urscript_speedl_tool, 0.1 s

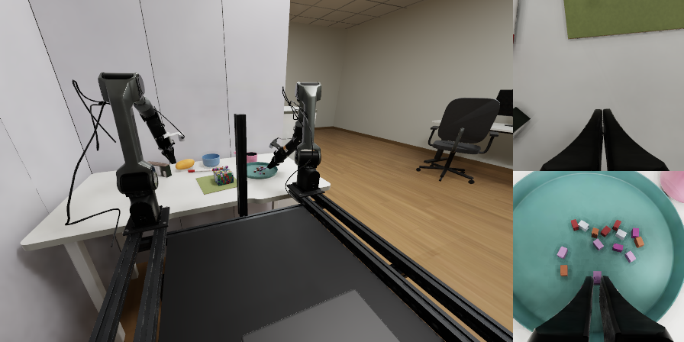R 78 399 1010, -62 75 25, 34 -4 94, 6. L -390 308 842, 24 97 9, 42 -2 -91, 0. Camera 442, 0 39 92, 100 0 0

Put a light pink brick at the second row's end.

speedl(in_tool([0.128, -0.060, -0.044, -0.31, -0.28, -0.52]), a=5) # right
rq_move(249) # right
speedl(in_tool([0.000, 0.000, 0.000, 0.00, 0.00, 0.00]), a=5) # left
rq_move(255) # left
